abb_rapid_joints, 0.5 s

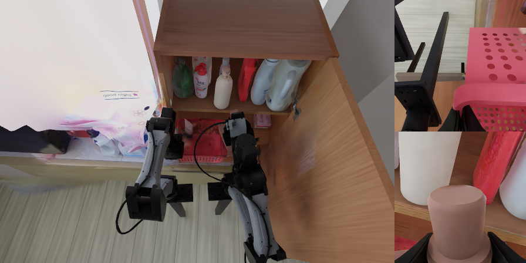R joints 11 16 44 -39 13 -13, 191 -141 304, 98 -4 -19, 1 -96 27, 44. L joints -8 61 54 -84 15 -93, 133 77 137, -4 -25 -97, 100 -8 -2, 5. Camera -196 11 972, 46 -1 -89, -5 -100 -1
T_ROB_R: MoveAbsJ [10.9,15.9,43.8,-39.2,12.9,-13.4], vmax, fine, tool0;
T_ROB_R: g_MoveTo 44.4;
T_ROB_L: MoveAbsJ [-7.7,60.6,54.2,-83.7,15.0,-93.2], vmax, fine, tool0;
T_ROB_L: g_MoveTo 4.5;

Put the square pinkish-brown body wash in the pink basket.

T_ROB_R: MoveAbsJ [3.7,15.9,44.9,-39.3,13.2,-11.8], vmax, fine, tool0;
T_ROB_R: g_MoveTo 33.9;
T_ROB_L: MoveAbsJ [-8.3,60.9,55.0,-83.9,17.2,-92.7], vmax, fine, tool0;
T_ROB_L: g_MoveTo 0.0;
